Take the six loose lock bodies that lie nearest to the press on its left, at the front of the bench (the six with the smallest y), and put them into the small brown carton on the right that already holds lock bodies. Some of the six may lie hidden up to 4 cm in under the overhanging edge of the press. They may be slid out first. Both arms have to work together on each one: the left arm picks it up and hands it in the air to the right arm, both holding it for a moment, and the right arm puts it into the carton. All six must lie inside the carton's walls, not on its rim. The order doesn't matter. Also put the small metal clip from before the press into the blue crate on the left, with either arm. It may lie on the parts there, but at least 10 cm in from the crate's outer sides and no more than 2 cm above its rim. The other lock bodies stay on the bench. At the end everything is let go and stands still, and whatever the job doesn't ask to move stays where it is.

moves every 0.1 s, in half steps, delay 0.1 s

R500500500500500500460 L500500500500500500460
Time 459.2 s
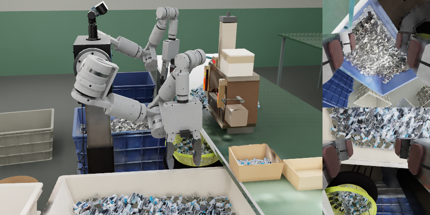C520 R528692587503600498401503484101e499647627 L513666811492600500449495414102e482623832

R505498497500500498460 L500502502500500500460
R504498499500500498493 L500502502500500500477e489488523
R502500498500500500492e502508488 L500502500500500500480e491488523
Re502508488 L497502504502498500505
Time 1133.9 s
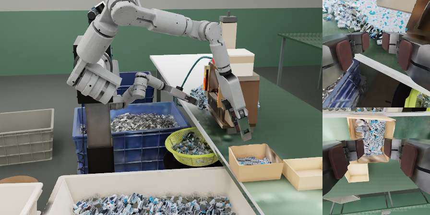C520 R587653578533593513485492598053e474528541 L553683765568550554561503421039e442680757

hold
L500500500500500500507
hold
hold
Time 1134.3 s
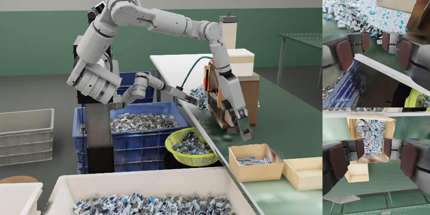C520 R587653578533593513485492598052e474528541 L553683765568550554561503421039e442680757

hold
L500500500500500500506
hold
hold
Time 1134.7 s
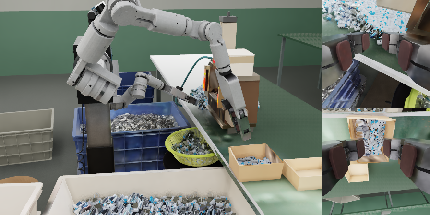C520 R587653578533593513485492598052e474528541 L553683765568550554561503421039e442680757

hold
L500500500500500500508
hold
hold
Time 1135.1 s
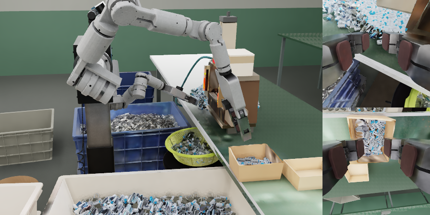C520 R587653578533593513485492598053e474528541 L553683765568550554561503421037e442680757

hold
L500500500500500500507
hold
hold
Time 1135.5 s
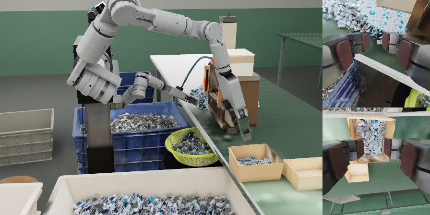C520 R587653578533593513485492598052e474528541 L553683765568550554561503421037e442680757

hold
L500500500500500500505
hold
hold
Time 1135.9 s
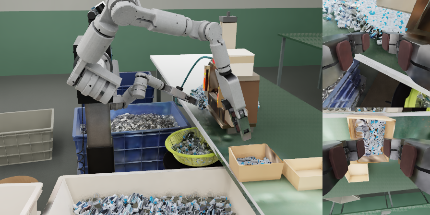C520 R587653578533593513485492598052e474528541 L553683765568550554561503421036e442680757

L500500500500500500505
L500500500500500500506
hold
hold
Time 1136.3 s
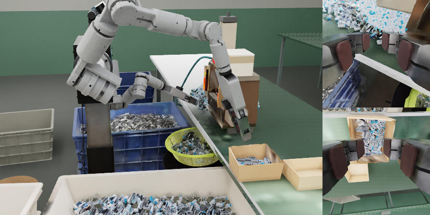C520 R587653578533593513485492598053e474528541 L553683765568550554561503421035e442680757

L500500500500500500506
hold
hold
hold
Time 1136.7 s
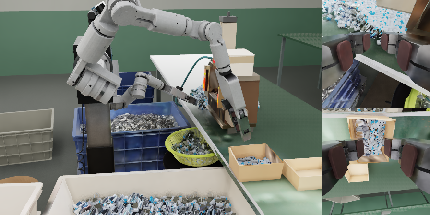C520 R587653578533593513485492598053e474528541 L553683765568550554561503421033e442680757

L500500500500500500509
hold
hold
hold
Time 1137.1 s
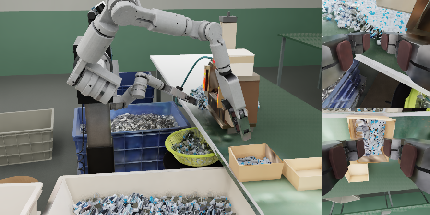C520 R587653578533593513485492598052e474528541 L553683765568550554561503421034e442680757

L500500500500500500507
hold
hold
hold
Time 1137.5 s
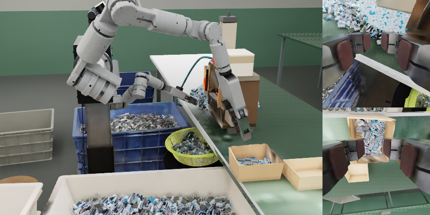C520 R587653578533593513485492598052e474528541 L553683765568550554561503421034e442680757

L500500500500500500507
hold
hold
hold
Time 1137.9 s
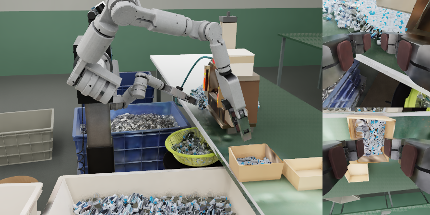C520 R587653578533593513485492598053e474528541 L553683765568550554561503421033e442680757

L500500500500500500507
hold
hold
L500500500500500500506
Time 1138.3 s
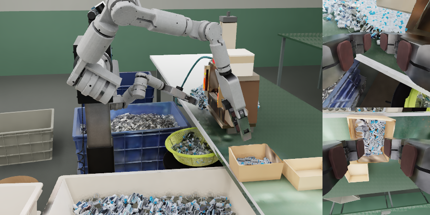C520 R587653578533593513485492598052e474528541 L553683765568550554561503421034e442680757

L500500500500500500505
hold
hold
L500500500500500500506
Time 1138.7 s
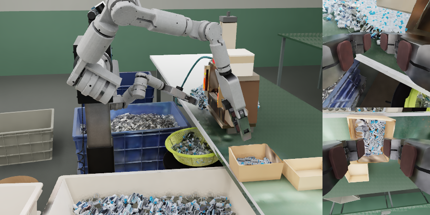C520 R587653578533593513485492598052e474528541 L553683765568550554561503421035e442680757

hold
hold
hold
L500500500500500500508
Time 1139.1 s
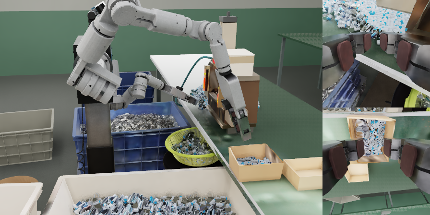C520 R587653578533593513485492598053e474528541 L553683765568550554561503421035e442680757

hold
hold
hold
L500500500500500500506
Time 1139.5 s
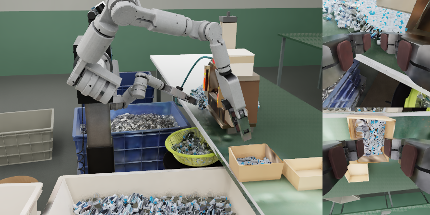C520 R587653578533593513485492598052e474528541 L553683765568550554561503421037e442680757

hold
hold
hold
L500500500500500500508
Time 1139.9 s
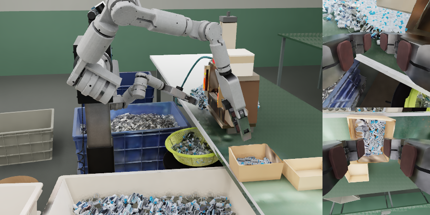C520 R587653578533593513485492598052e474528541 L553683765568550554561503421036e442680757

hold
hold
hold
L500500500500500500509
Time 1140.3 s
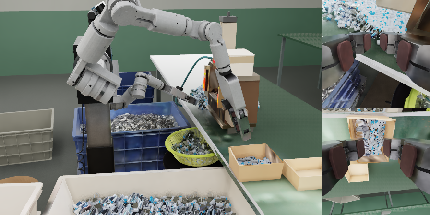C520 R587653578533593513485492598053e474528541 L553683765568550554561503421036e442680757

hold
hold
L500500500500500500505
hold
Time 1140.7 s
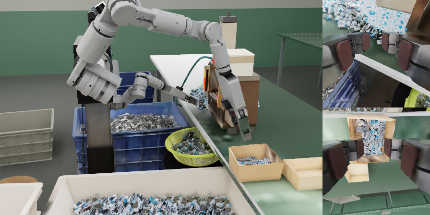C520 R587653578533593513485492598053e474528541 L553683765568550554561503421039e442680757

hold
hold
L500500500500500500508
hold
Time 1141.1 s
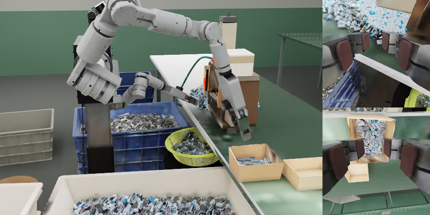C520 R587653578533593513485492598051e474528541 L553683765568550554561503421040e442680757

hold
hold
L500500500500500500506
hold
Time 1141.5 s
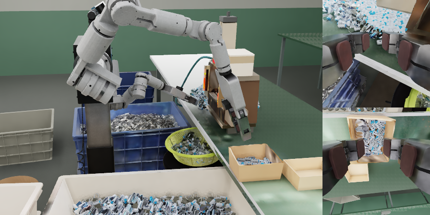C520 R587653578533593513485492598052e474528541 L553683765568550554561503421040e442680757

hold
hold
L500500500500500500507
hold
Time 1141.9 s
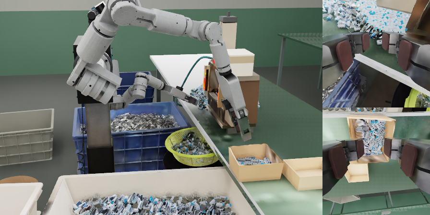C520 R587653578533593513485492598053e474528541 L553683765568550554561503421040e442680757

hold
hold
L500500500500500500507
hold
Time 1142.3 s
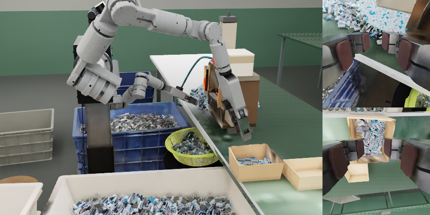C520 R587653578533593513485492598052e474528541 L553683765568550554561503421040e442680757

hold
hold
L500500500500500500508
hold
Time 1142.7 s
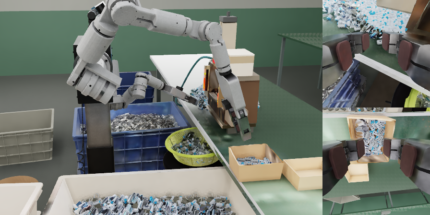C520 R587653578533593513485492598052e474528541 L553683765568550554561503421040e442680757

hold
L500500500500500500505
L500500500500500500505
hold
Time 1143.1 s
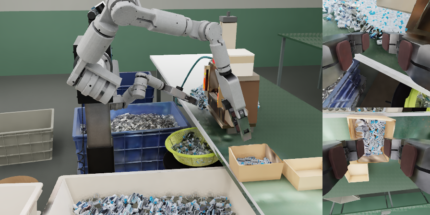C520 R587653578533593513485492598053e474528541 L553683765568550554561503421040e442680757

hold
L500500500500500500506
hold
L502502498498500500500e503500505
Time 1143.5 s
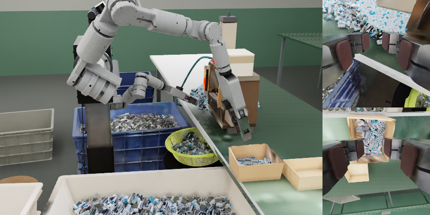C520 R587653578533593513485492598053e474528541 L553683765568550554561503421040e443680757

L508508497492496499500e521494511
L517512494484492498506e540486518
L523510495478490497500e557478524
L527506498476486497500e569468528
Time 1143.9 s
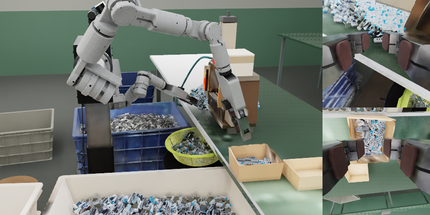C520 R587653578533593513485492598051e474528541 L555685763566555551564495423038e449678759

L526502504476482499500e576460531
L521494507476480499508e578452532
L518486513478480497500e574450533
L514482516484482498500e564452530
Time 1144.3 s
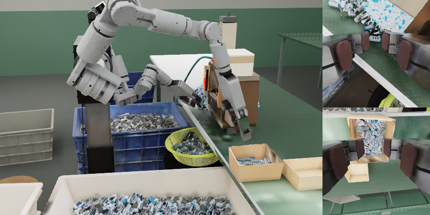C520 R587653578533593513485492598053e474528541 L559687763560564549574481435037e464670765

L508478515488484498500e555452524
L504480513490486499507e542460518
L503486510494492499500e525476510
L503492505e510490503
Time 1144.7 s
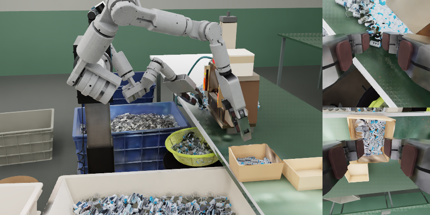C520 R587653578533593513485492598053e474528541 L560684766554568549580475446038e474661770

hold
L500500502500500500508
hold
hold
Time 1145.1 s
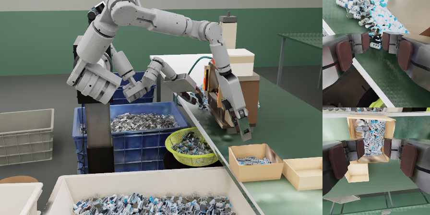C520 R587653578533593513485492598052e474528541 L560683767554568550581475447037e475661770

hold
L500500500500500500508
hold
hold
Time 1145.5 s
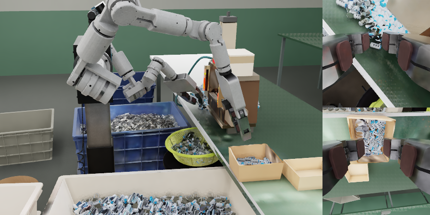C520 R587653578533593513485492598052e474528541 L560683767554568550581475447036e475661770

hold
L500500500500500500506
hold
hold
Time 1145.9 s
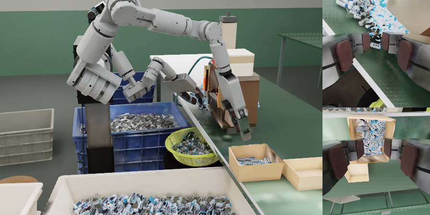C520 R587653578533593513485492598053e474528541 L560683767554568550581475447034e475661770

L500500500500500500507
hold
hold
hold
